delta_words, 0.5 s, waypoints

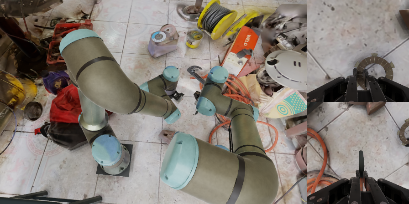R 285 919 448, 4 100 4, -75 0 67, 11. L 97 1003 503, 0 100 0, -67 1 -75, 17. Camera 1042, 2 89 45, 100 -2 0

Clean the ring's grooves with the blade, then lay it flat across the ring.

R right 0 tipaway 0 close 11 L left 1 down 20 near 1 tipaway 0 close 17
